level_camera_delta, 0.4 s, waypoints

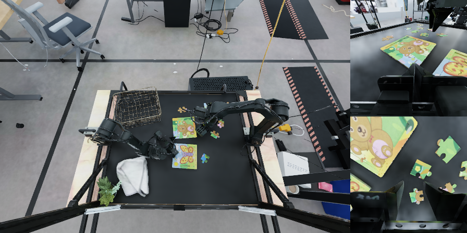R 203 869 322, 0 100 0, 75 0 66, 44. L -11 897 258, 68 39 62, 67 0 -74, 0. Camera 910, 0 91 42, 100 0 0

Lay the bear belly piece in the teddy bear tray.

R590508524499589500508 L500500500500500500500
